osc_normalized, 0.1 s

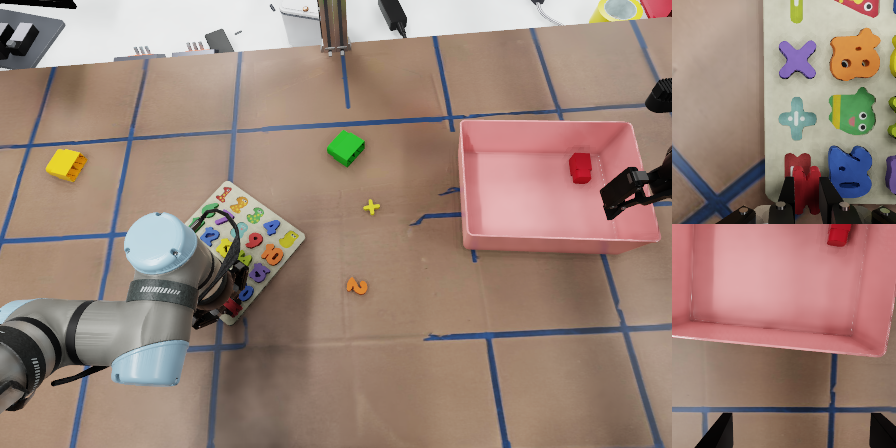R 427 -410 251, 0 0 -100, 0 -100 0, 87. L 383 214 31, 0 1 -100, 78 -63 -1, 19. Camera 186 -21 808, 41 4 -91, -4 -100 -6

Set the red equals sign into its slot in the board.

[0.000, 0.000, 0.000, 0.000, 0.000, 0.000, -1.00, 0.000, -0.002, 0.002, 0.000, 0.000, 0.000, 1.00]
